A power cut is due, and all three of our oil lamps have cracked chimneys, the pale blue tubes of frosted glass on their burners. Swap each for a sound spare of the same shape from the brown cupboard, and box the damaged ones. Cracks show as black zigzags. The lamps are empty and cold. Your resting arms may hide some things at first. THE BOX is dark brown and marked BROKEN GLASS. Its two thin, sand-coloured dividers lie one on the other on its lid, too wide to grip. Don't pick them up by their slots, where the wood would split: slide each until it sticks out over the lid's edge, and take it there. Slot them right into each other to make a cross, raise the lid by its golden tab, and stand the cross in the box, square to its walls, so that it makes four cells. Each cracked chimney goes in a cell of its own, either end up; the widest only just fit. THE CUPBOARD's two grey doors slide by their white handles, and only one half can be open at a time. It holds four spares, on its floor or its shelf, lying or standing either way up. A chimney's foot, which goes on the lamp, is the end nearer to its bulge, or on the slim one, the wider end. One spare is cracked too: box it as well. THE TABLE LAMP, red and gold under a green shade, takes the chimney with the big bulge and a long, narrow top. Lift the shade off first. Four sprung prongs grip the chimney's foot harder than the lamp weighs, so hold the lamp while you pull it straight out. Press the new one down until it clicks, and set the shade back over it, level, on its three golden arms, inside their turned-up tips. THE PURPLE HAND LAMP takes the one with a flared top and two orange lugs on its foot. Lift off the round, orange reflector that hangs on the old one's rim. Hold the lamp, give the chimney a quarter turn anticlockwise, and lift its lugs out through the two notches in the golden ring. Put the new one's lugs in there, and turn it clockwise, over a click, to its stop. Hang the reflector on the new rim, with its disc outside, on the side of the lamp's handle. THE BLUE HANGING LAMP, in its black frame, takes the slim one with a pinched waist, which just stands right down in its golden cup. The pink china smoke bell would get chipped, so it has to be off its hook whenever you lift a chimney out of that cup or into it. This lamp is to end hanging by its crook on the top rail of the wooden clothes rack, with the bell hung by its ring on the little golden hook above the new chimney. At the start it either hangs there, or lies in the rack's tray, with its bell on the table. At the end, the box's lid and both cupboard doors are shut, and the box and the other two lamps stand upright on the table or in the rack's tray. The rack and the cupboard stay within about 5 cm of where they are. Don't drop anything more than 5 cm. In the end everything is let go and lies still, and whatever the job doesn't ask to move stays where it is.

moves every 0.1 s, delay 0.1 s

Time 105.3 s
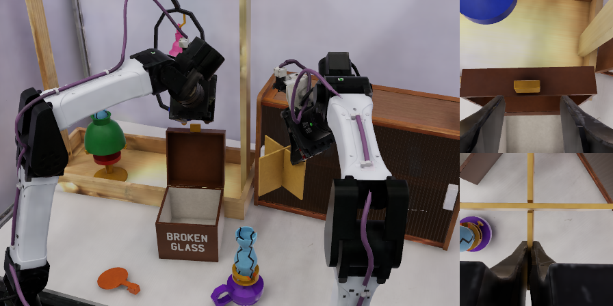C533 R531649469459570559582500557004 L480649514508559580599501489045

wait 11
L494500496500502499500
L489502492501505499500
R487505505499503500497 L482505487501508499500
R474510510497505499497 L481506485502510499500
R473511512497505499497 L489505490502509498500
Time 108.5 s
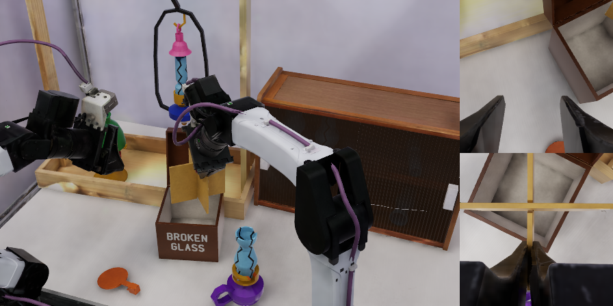C533 R484663476473571565594503535004 L436659484550547572582500443045

R493508510505507498497 L494523481497518503500
R495508509504507498497 L498523483496517503500
R495507509504506498497 L498522484495515503500
R496508508503506498497 L500518486496514502500
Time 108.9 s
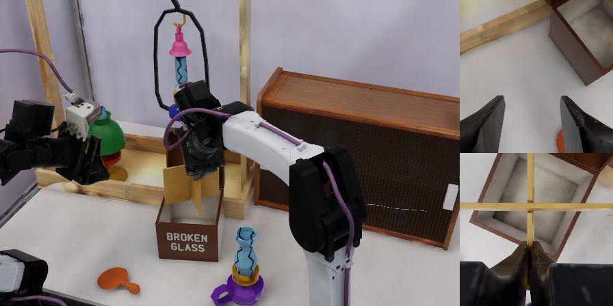C533 R481664477475570567594503533004 L431661480556547568577502436045

R498508507503505498497 L501517487496512501500
R498506507503505498497 L501517488496511501500
R498505507504505498497 L501517489496511501500
R498506506503505498497 L501516490496510501500
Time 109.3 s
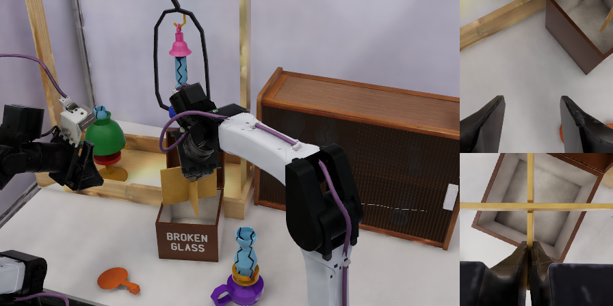C533 R479665477476569568595503531004 L429662477559546566573503432045

R498507506503504498497 L502516491495510500500
R500507506503504498497 L504515492495509500500
R501506506503504498497 L506514494495508500500
R502506505502504497497 L507513495496507500500
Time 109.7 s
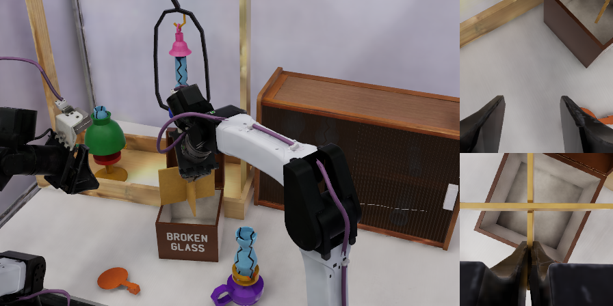C533 R478666478476569569595503531004 L428663476561547564571503429045

R502505504502504497497 L507512497496506500500
R502505504502504497497 L506512497496505500500
R502505504502503498497 L506512498495505500500
R502504504502503498497 L505511498496504500500
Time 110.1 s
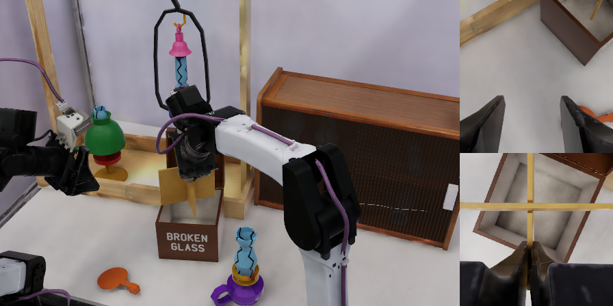C533 R478666478478568569596501530004 L429664475563548561569503428045

R502503503 L504508499496503500500
R501502502 L503504500
hold
hold
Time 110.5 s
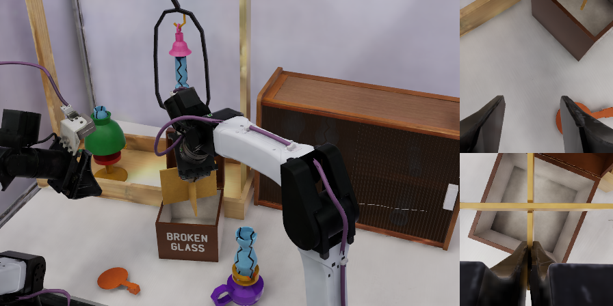C533 R479667479480568571596500528004 L429666475564550558567500426045

L499498500
L499498500
L499498500
L500498500
L500498500
L500498500
L499498500
L499498500
L499498500
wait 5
R501505501499499500497
R503509502499498500497 L500498501
R503515503 L500498501
R502516504499498500497
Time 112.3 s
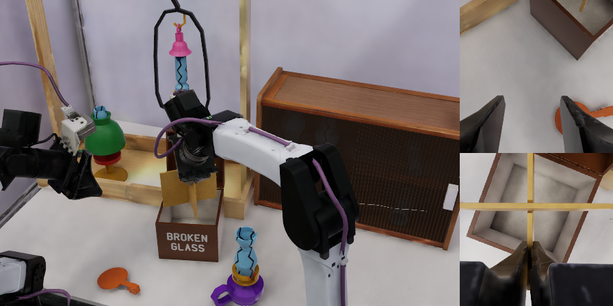C533 R479671478479570569596500529004 L429666475564550558567500426045

R500517505
R499517506502499500497
R500529504501501500497
R501540501
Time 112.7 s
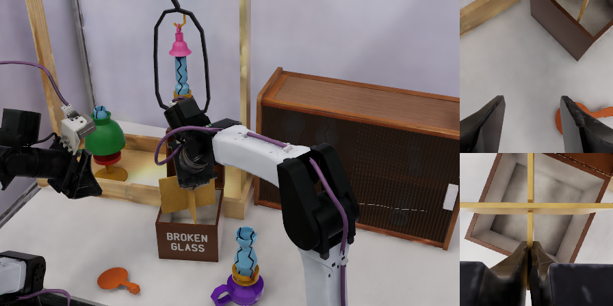C533 R478672480478566572596500530004 L430666475564550558567500426045

R503550499497505498497
R504559495494507497497
R504565490490511496497
R503570486487513495497
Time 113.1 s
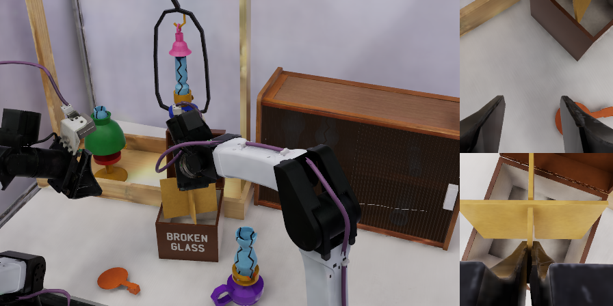C533 R478676485481557580598502522004 L430666475564550558567500426045

R502567481485510494497
R500500500500500500497
R500500500
R502500499
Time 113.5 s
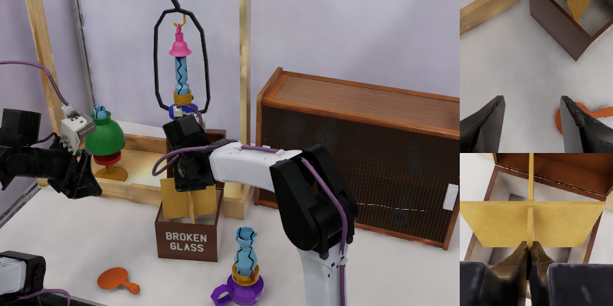C533 R477676485483556581598502519004 L430666475564550558567500426045

R501501498
R502502499
R503501499
R503499499
R502495498
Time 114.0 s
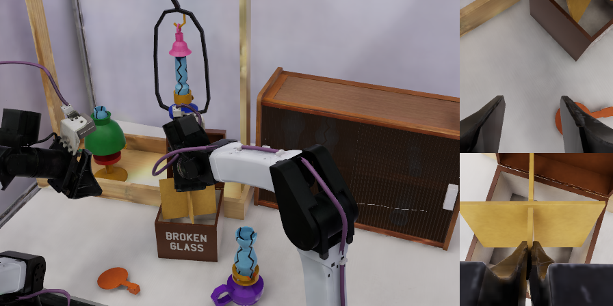C533 R476676485482556581598502521004 L430666475564550558567500426045

R501492498
R502489497500499500497
R503488496502498501497
R503486495505497501497
R504485494507496502497
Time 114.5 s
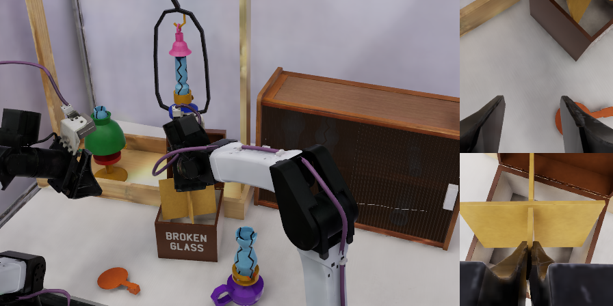C533 R476676485481555581598502522004 L430666475564550558567500426045

R505485494509495503497
R506484495510495503497
R505484496511494503497
R505484496512494502497
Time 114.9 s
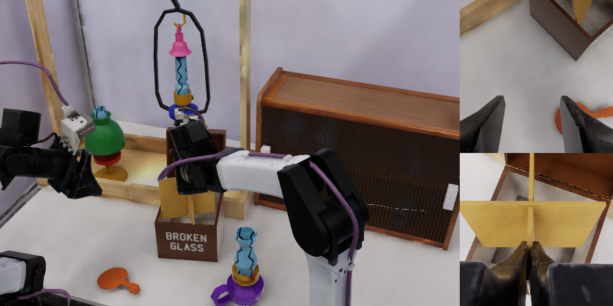C533 R477674482474548584596504528004 L430666475564550558567500426045

R505484497512495502497
R506484498513495502497
R507483499513495502497
R508483499514495503497
